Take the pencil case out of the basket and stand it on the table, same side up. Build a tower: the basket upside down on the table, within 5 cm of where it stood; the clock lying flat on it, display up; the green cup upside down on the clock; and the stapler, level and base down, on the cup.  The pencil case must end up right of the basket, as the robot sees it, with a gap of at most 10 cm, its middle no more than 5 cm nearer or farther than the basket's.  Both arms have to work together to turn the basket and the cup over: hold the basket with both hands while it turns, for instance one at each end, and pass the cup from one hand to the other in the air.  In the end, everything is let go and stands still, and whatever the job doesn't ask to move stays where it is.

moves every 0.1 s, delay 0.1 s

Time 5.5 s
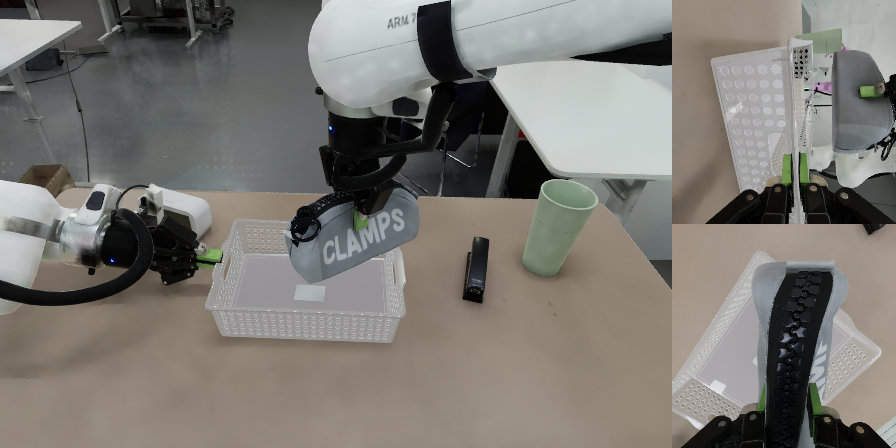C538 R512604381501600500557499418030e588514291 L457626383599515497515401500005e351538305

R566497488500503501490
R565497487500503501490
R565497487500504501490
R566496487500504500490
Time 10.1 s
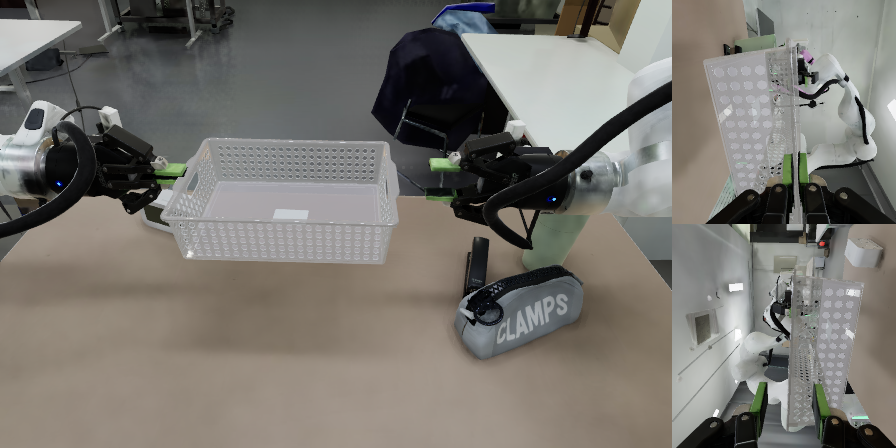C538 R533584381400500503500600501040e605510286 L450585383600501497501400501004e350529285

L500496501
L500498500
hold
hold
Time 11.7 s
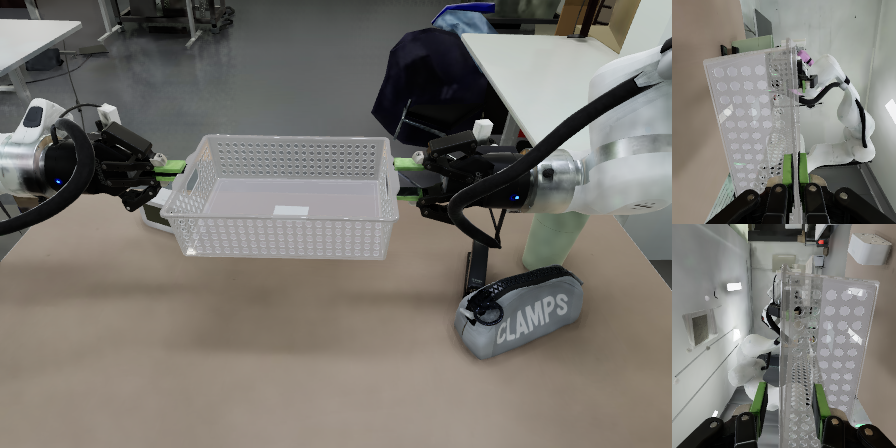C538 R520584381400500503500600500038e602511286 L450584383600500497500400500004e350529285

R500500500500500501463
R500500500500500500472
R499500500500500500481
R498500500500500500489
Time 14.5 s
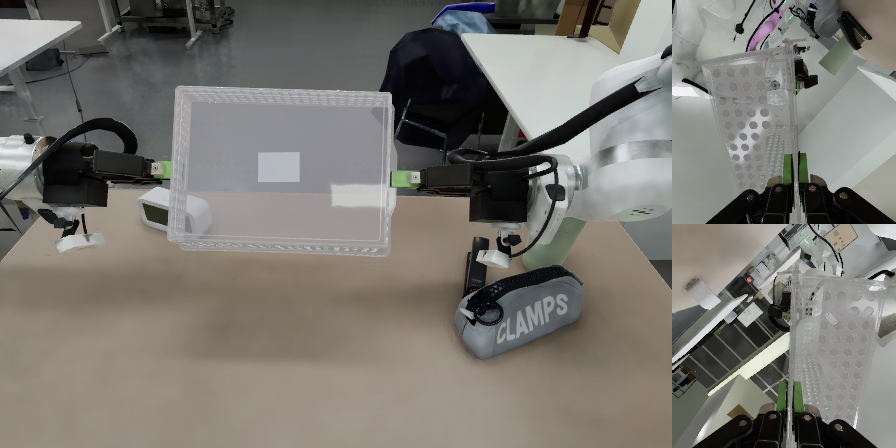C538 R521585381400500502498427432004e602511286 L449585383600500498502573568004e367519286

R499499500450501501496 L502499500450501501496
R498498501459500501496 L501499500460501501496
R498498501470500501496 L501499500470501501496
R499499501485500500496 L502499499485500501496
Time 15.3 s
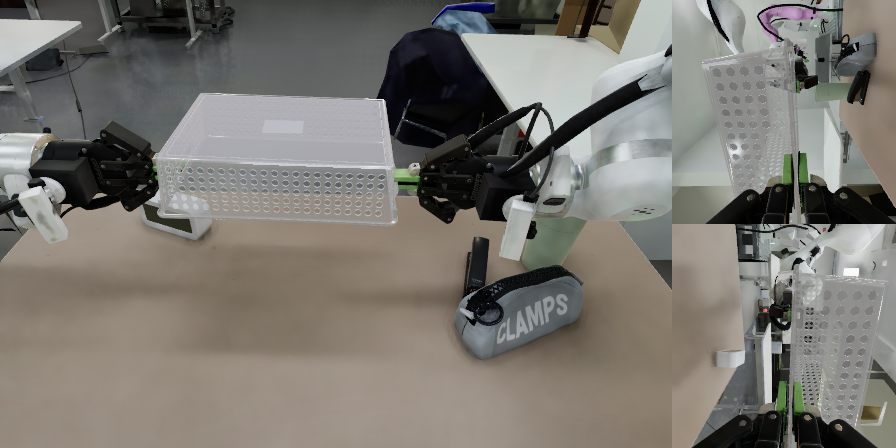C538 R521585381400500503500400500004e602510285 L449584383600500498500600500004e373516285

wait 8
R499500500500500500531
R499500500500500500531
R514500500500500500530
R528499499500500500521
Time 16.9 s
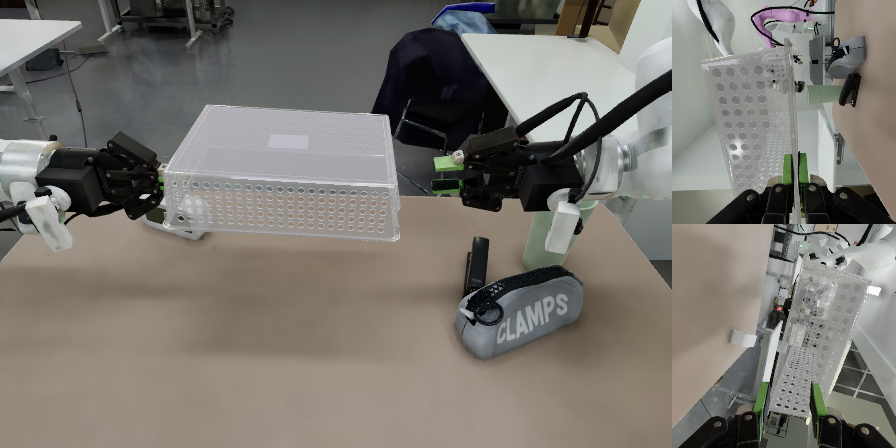C538 R537584384401517502483405473036e606510281 L451590382600504497496600500004e373516287

R538504515537486473500 L508559491501500510496
R539503514535483473500 L508556493501500510496
R539503515533478473500 L505550495500500508496
R539505515531475474500 L504544496500500506496
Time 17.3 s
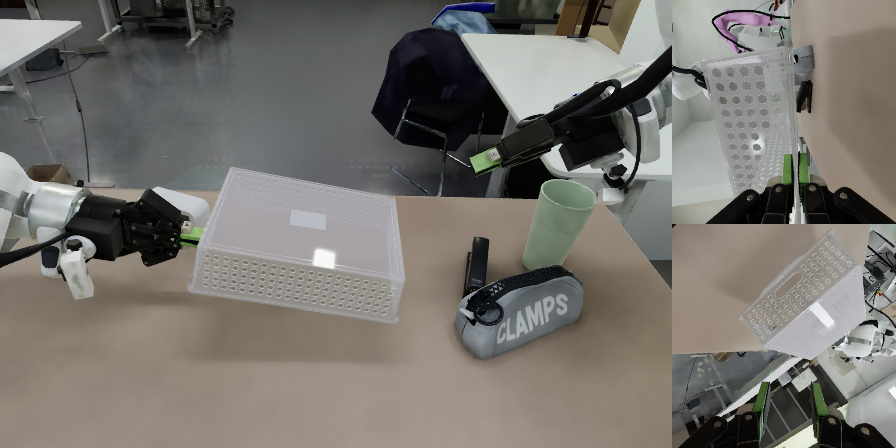C538 R552585390416554500466447422036e608509277 L455614378598519497481598500004e371519293

R538508516528472474500 L500534499500500504496
R538510516526470474500 L498529500500500503496
R536513517522467474500 L498524501501500507496
R536515518520465474500 L499525501501500513496
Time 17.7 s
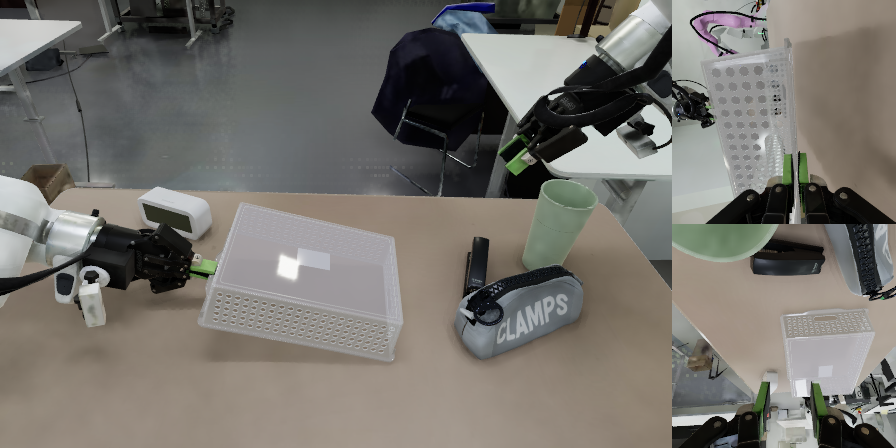C538 R567588397443582498498496400036e606509280 L455628377597526497474597500004e366524299

R535518519515463474500 L500523501500500517496
R535519519512462474500 L499522500500500518495
R535520519507461475500 L498517499500500514495
R533519519504461476500 L498513499500500509495
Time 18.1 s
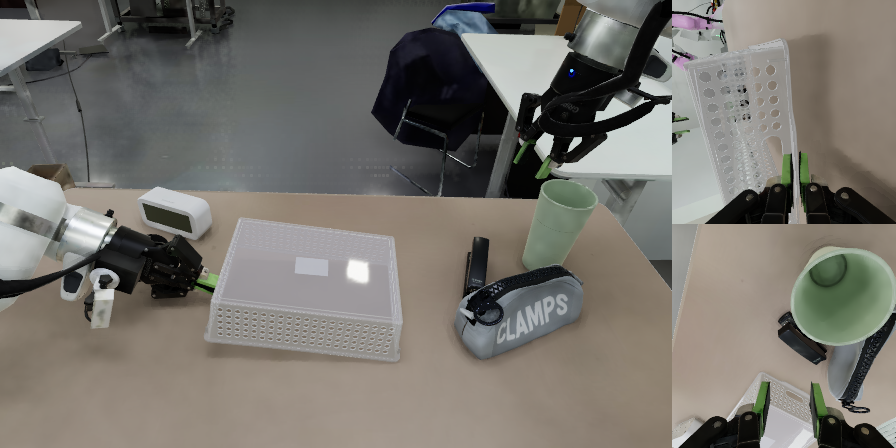C538 R582596406485599497562507422036e602512289 L456637378588548498452588501006e374521299

R526514513501472482500 L498507500500500504515
R519509508500483488500 L497504500500500502515
R513502503499492494500 L497502500500500501515
R508500501 L498501500500500500507
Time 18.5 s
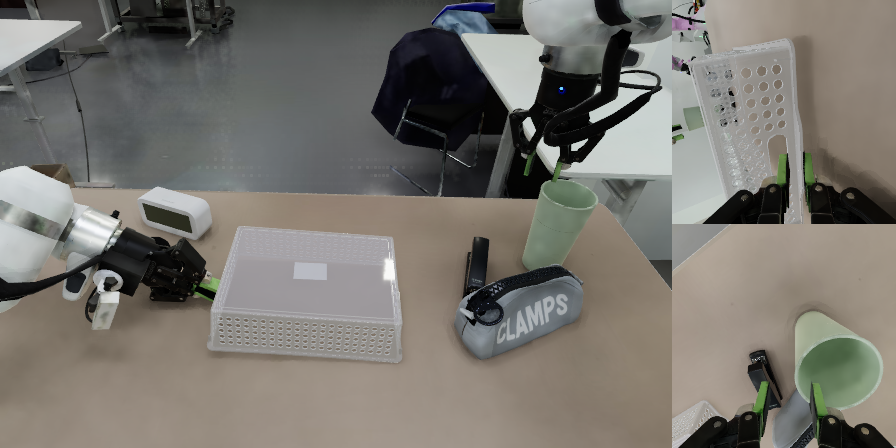C538 R588600410505600497583494444036e598514295 L455639378586551498449586501016e376520299

R505500499 L498501500
R505501499 L498501500
R505501499
R505501499
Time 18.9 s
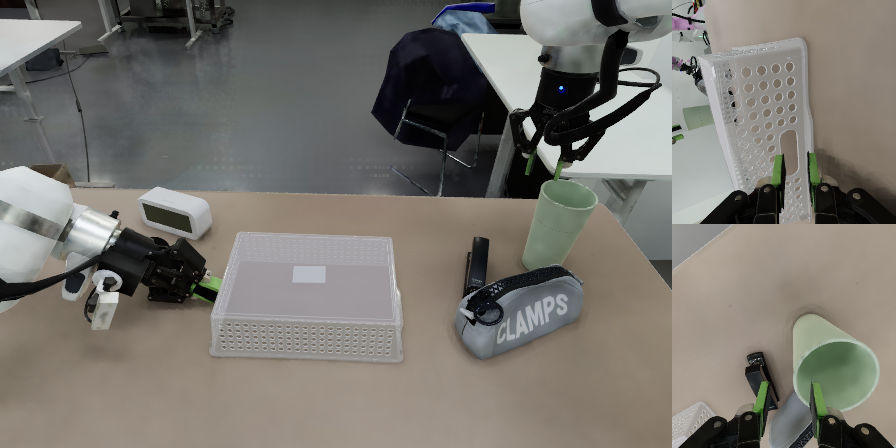C538 R588600410506600496583493445036e598514296 L455639378586551498449586501020e376520299

R504501499
R502501499
hold
hold
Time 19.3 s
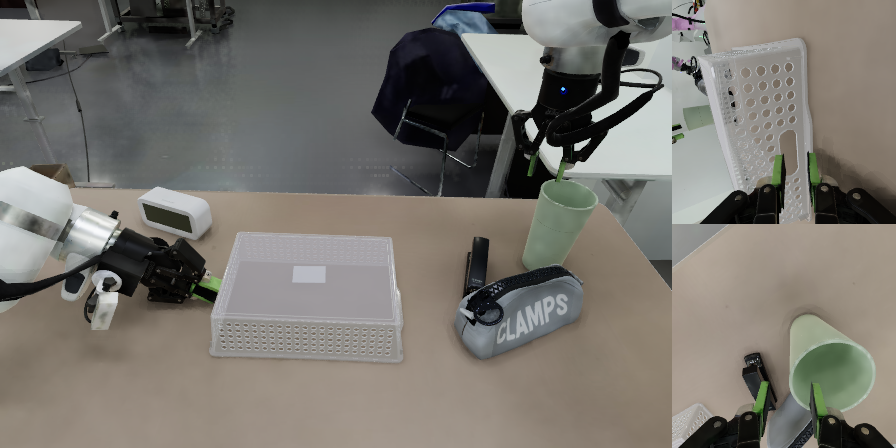C538 R589600410506600496583493445036e598514296 L455639378586551498449586501020e377519298

hold
L492493501
L484485501501501501500
L475471508513510509540
L477466513521514514540
L487476510515510512540
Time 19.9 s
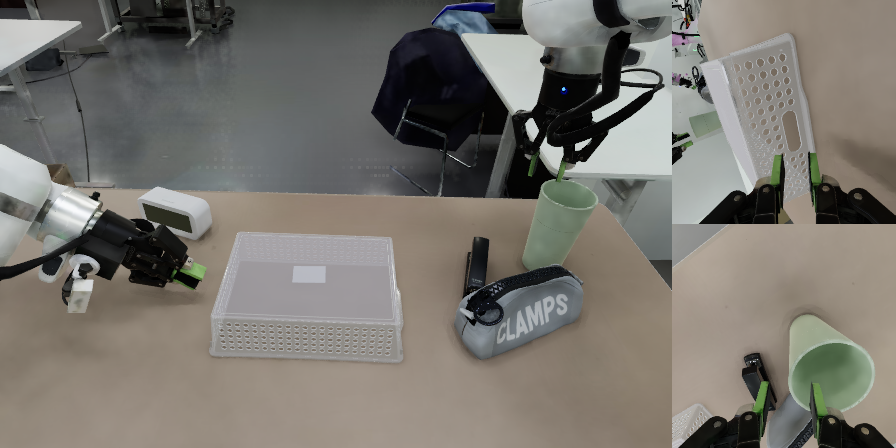C538 R589600410506600496583492445036e598514296 L446628382580560498442578522030e391515291

L486479511519518514540
L478470522528527519540e560506485
L474465532527531521532
L478476530525533521524
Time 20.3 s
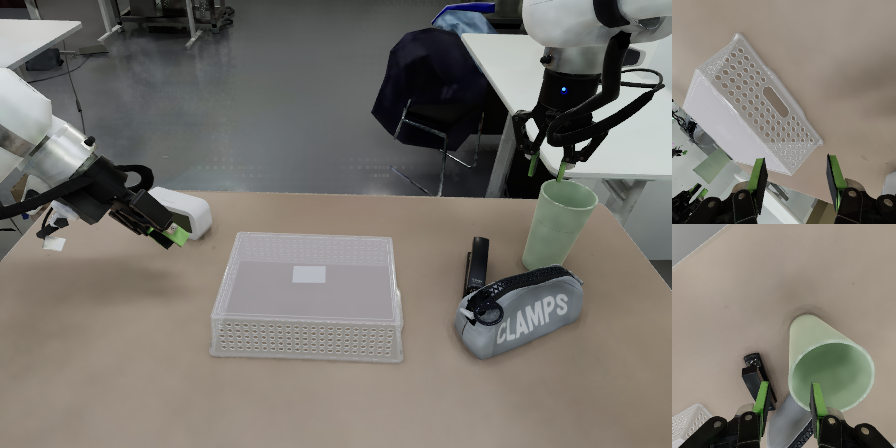C538 R589600410506600496583492445036e598514296 L439619388563577498440551562058e418513286

L479487537522535520516
L481491542519536521508
L485497547515537521500
L492502529507522513500
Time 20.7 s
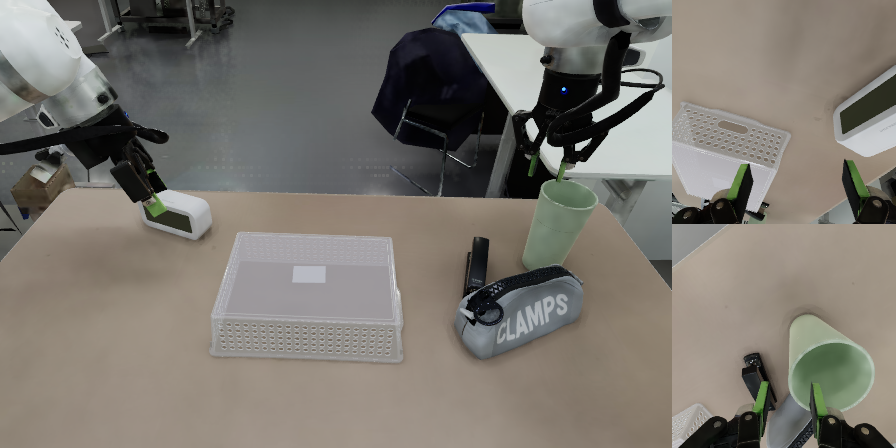C538 R589600410506600496583492445036e598514296 L430613404535594499476510596078e418515291

L495509531505523514500
L491506543508536518500
L485507553506540522500
L494521533501525514500
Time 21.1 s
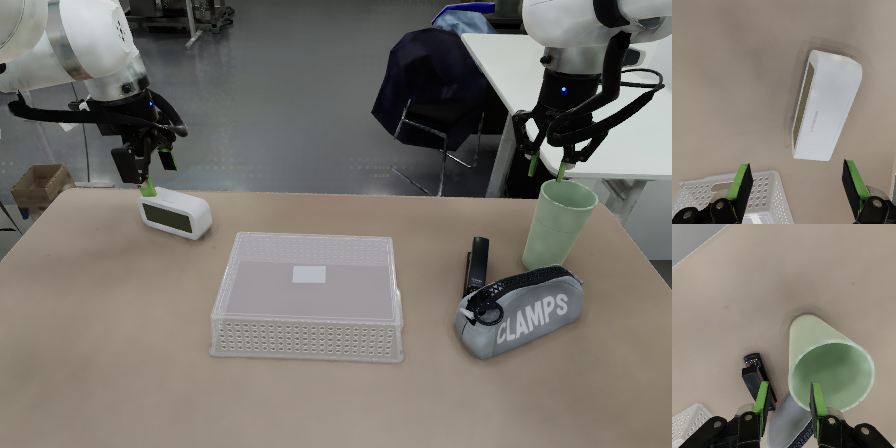C538 R589600410506600496583492445036e598514296 L424616423505600500530498595078e431525303

L498530515500510506500
L499520503500503501500e499504506
L502507503e497500502
L502498500
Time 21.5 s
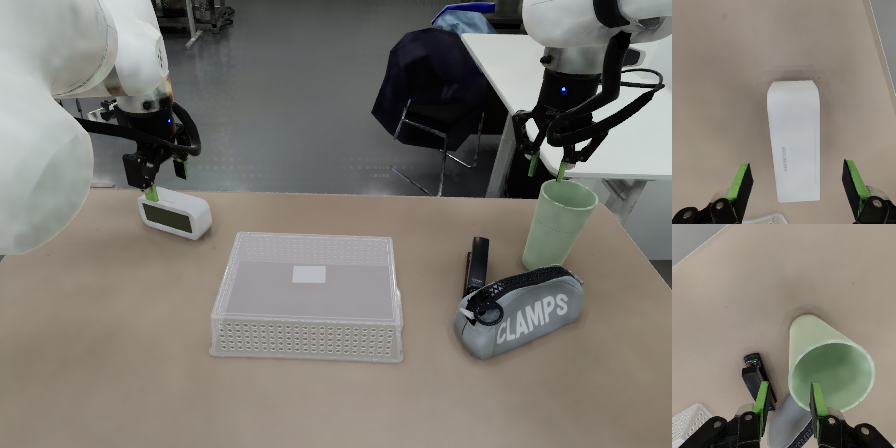C538 R589600410506600496583492445036e598514296 L423624427499600500538500593078e435531311

hold
L502503499
L502503500
hold
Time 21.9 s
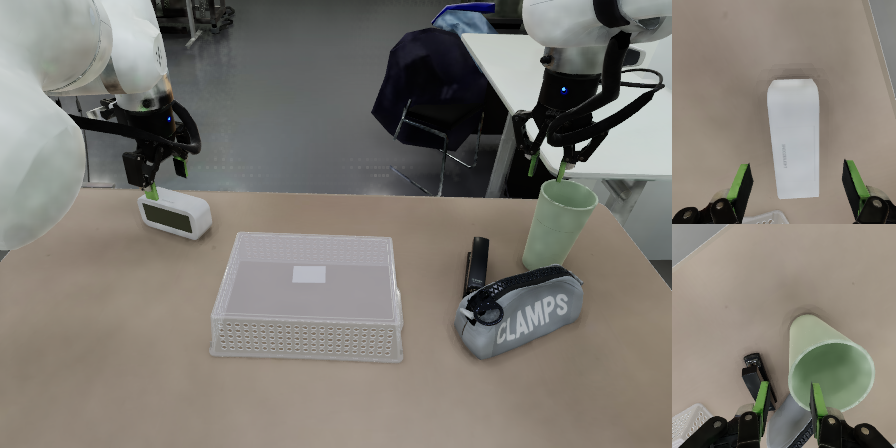C538 R589600410506600496583492445036e598514296 L423624427500600500537500593078e435531311

hold
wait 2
R500504500 L500504500
R501509500 L500508500
R501519500 L501517499500501500500
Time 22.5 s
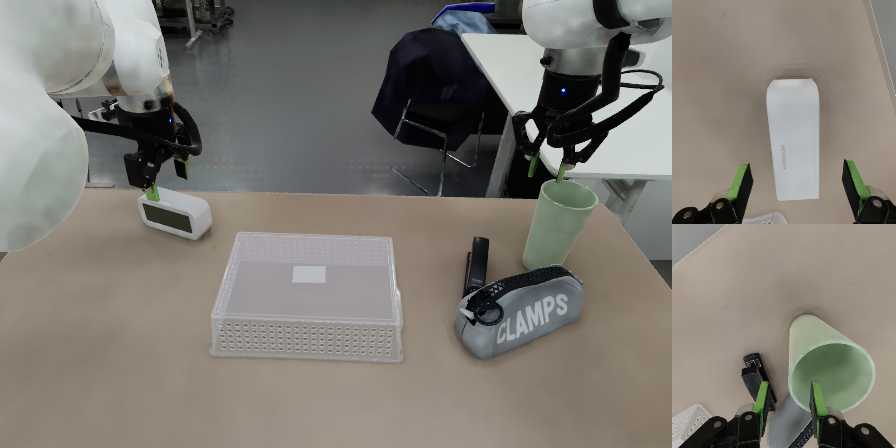C538 R589602410506600496583492445036e598514296 L424625427500600500537501593078e435532311

R502526500 L501523499
R501523500 L501520500
R501516501 L500513500
R500505501501500501465 L500504500500501499460
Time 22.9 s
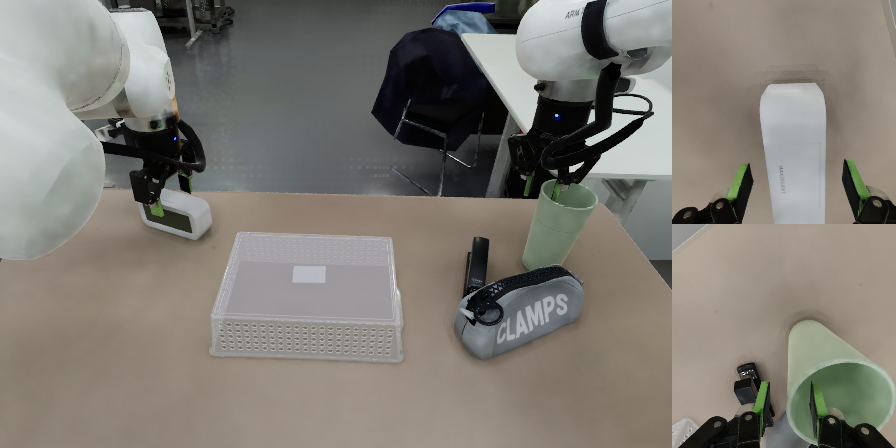C538 R590610409507600496583492445036e598515297 L424633427499600500538501593078e437533312

R499502501500500501465 L500502500500501499460
R499500500500500501467 L500500500500501500460
R499500500500500501476 L500500500500500500460
R500500500500500500485 L500500500500500500460
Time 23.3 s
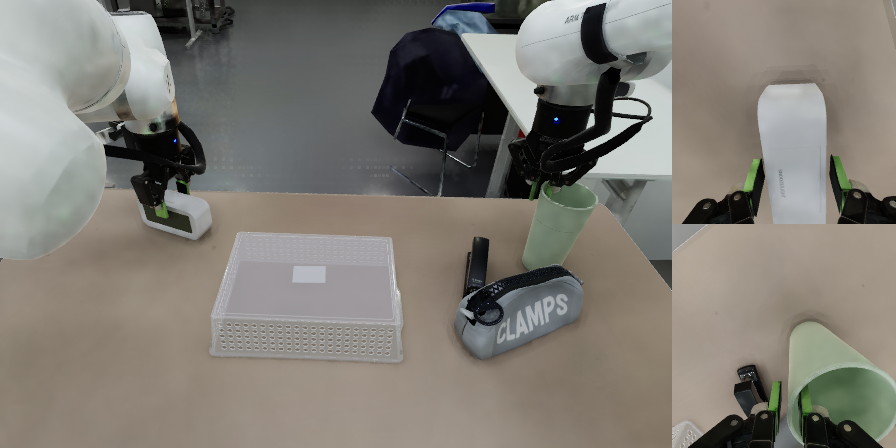C538 R590611410506600496583493444011e598515297 L424633427500600500539500592055e437533313

R500500500500500500494 L499500500500500500460
R500500500500500500495 L500500500500500500460
L500500500500500500460
R499487500 L503482498500496498460
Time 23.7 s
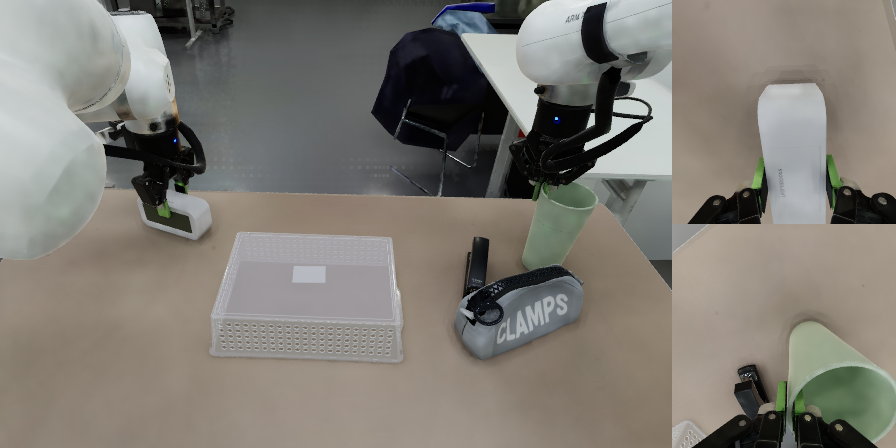C538 R590611410506600496583493444005e598514296 L424633427500600500538500592048e436532311

R499474499 L506463496500492496490
R490462494499497508496 L517448486498479488490
R482461489499494516496 L525449479496467483490
R474465485500492523496 L533461474494464481490
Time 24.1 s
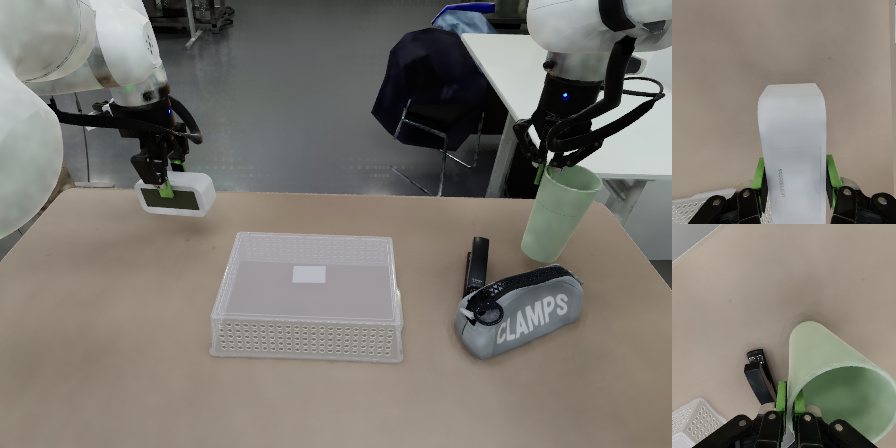C538 R585598407494600496586503448005e600513292 L430615422516599499508499600048e430526305

R471468482501491525496 L538468472492464482490
R468470481502491526496 L544479468488465481490
R469470482504492526496 L545484466487466481490e456477470
R468470482505492527496 L548492464484467481490e445480473
